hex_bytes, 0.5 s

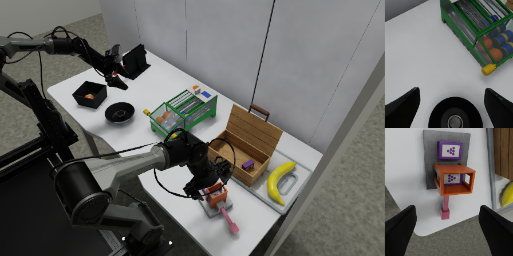R 60 687 408, 24 97 9, 83 -26 49, 75. L -269 645 875, 64 77 9, 14 0 -99, 80. Camera 836, 0 73 69, 100 0 0

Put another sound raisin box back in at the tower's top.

9A48BC9659C78458233E3800800800800800800331
